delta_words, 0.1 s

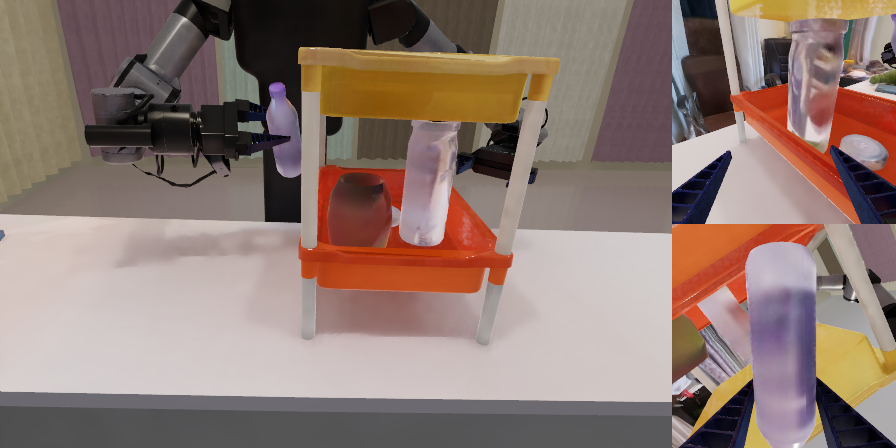R -92 143 771, 96 7 26, -18 -51 84, 56. L 306 228 793, -60 3 -80, -80 -5 60, 100. Camera 412, 2 40 92, 100 -4 0

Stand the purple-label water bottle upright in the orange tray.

R right 29 down 1 tipaway 2 cw 4 tipright 8 close 41 L right 0 tipaway 0 open 1
